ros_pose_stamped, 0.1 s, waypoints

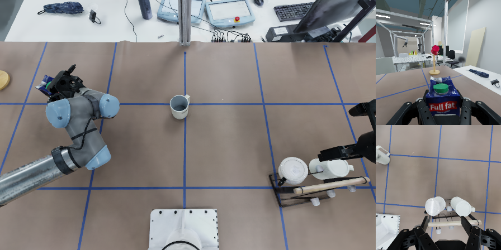R 281 -447 279, 0 0 -100, 8 -100 0, 87. L 585 515 179, 40 88 -26, 91 -42 1, 73. Camera 192 -13 795, 35 -1 -94, -1 -100 1
right_pose: {position: {x: 0.2812, y: -0.4469, z: 0.2791}, orientation: {x: -0.999, y: -0.039, z: -0.001, w: 0.001}}
right_gripper: {position: 0.0870}
left_pose: {position: {x: 0.5849, y: 0.5149, z: 0.1785}, orientation: {x: -0.667, y: -0.431, z: -0.513, w: 0.327}}
left_gripper: {position: 0.0727}

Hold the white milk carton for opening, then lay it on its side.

right_pose: {position: {x: 0.2841, y: -0.4237, z: 0.2949}, orientation: {x: -0.999, y: 0.032, z: 0.000, w: 0.000}}
right_gripper: {position: 0.0876}
left_pose: {position: {x: 0.5779, y: 0.5084, z: 0.1993}, orientation: {x: -0.667, y: -0.430, z: -0.513, w: 0.327}}
left_gripper: {position: 0.0724}
